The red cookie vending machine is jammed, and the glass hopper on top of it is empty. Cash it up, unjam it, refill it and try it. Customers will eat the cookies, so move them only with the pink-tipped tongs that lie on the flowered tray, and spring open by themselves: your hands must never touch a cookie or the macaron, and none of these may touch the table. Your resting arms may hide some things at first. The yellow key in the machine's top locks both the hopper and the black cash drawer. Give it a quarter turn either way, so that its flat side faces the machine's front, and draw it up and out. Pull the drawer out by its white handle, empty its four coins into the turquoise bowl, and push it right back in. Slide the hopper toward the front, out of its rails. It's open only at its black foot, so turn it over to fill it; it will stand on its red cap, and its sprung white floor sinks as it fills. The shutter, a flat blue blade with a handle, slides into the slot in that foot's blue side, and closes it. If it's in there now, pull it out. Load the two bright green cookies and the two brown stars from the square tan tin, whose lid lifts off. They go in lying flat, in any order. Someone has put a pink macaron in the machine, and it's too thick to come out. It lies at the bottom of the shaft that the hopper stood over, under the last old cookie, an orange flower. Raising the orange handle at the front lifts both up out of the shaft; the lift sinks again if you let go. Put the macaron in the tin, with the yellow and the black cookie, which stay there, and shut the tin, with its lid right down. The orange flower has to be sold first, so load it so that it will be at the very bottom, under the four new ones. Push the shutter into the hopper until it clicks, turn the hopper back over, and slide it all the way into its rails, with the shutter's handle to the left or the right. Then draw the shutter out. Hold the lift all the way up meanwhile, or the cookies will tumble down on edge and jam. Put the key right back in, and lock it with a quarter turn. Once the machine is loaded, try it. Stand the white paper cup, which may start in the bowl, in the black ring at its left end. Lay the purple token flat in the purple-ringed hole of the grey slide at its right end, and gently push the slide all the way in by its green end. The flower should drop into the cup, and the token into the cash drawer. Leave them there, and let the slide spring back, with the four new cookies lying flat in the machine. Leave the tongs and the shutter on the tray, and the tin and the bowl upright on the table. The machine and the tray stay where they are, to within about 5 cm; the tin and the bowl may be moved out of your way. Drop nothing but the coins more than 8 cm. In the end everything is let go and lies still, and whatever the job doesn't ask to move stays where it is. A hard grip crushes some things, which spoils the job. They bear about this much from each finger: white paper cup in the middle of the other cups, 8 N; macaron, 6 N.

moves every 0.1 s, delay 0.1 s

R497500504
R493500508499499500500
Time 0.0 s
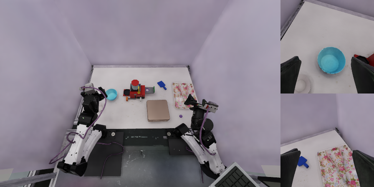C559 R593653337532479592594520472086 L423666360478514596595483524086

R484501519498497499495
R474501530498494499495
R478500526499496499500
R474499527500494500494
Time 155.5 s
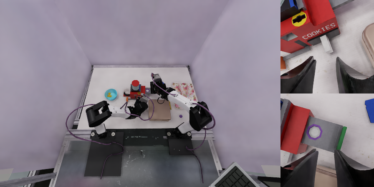C559 R530704383475562575596507527025 L505714363523537590591526466036

R556522482498496493500 L516477498514517502500
R556516479500494493495 L518478496515519502500
R553513477501491494500 L520476495516521502500
R549516480499493494500 L518478495514519501500
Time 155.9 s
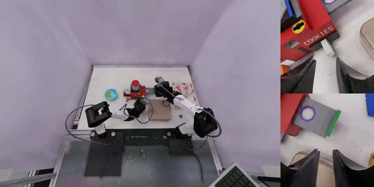C559 R539707376464562570590505543018 L505714361533530590583536457036

R552519476498492494500 L517479494515520502500
R550522472497489493500 L520477494516522502500
R547528471494492493500 L518479494514519501500
R550529466493491493492 L518480493515521502500
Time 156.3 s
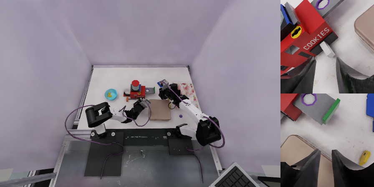C559 R548706370453559566582502557018 L506714359544524586573546450036

R548529463493489493492 L519481493516522502500
R544531465492492493494 L517483494515519502500
R545531461491490494500 L516485494515520503500
R542532456490487494500 L517486493516522504500
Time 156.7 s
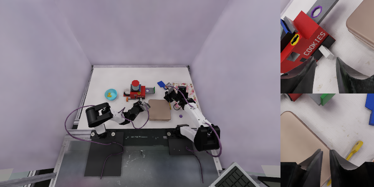C559 R556707365445558560572498569011 L507713356555518581563555445036

R538532459489490495500 L515488494514519503500
R538531454490487495500 L514489494516520504500
R532529448490482496500 L514487493517522505500
R532527450490484496495 L514488491519525506500
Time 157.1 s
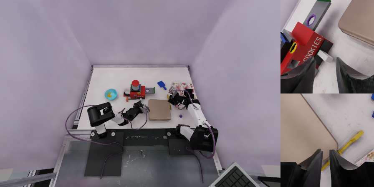C559 R564710358437560549559495581011 L508714354566515573549565442036

R531523454489487497495 L514487490520527507500
R522519462490491498492 L515487489521528507500
R517515468489496499500 L516487487522529507500
R513514474489501500500 L516487486522529507500
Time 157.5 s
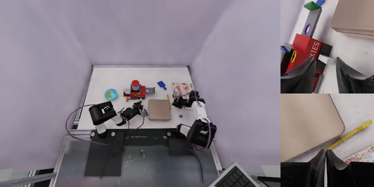C559 R571713352433562540546493588000 L508715352578514560530577443036

R511513478488504500500 L516487485522529507500
R510512480488506501500 L515488485522529507500
R510512481487507501500 L514489484522530507500
R510512481487508501500 L512494483521530507500
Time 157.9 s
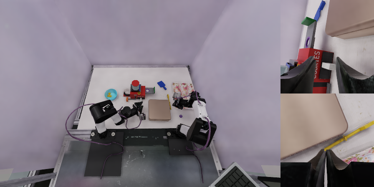C559 R571713351432562538543492590000 L509716349588515544510587451036

R511512481487508501500 L512496482521530507500
R509512482488507500500 L511500481521530508500
R505511484490505500500 L511502481521530508500
R502509487492503499500 L510505481520530508500
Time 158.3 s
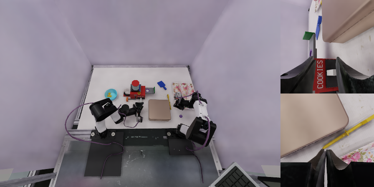C559 R573714349433563539548497588000 L509717347595517527493593465036

R501508491494502499500 L509508482518528508500
R501507493496501499500 L509506484514524507500
R500504496 L510504487513522505500
R500502498 L511502489513521504500
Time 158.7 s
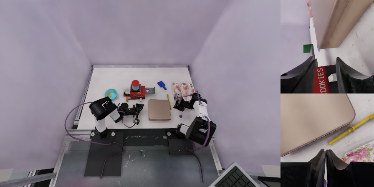C559 R574716346434566536549501587000 L508722344596524511479595479036

L510501492512519503500
L509501493511517503500
L508501493510516503500
R500499502 L508499495508514501500
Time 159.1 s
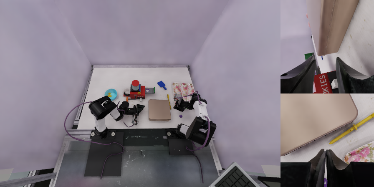C559 R574716346434566536549502587000 L509724343596528503472596490036

L507496497506511500500
L507494498505509498500
L507493498503508498500
L507492498503507497500
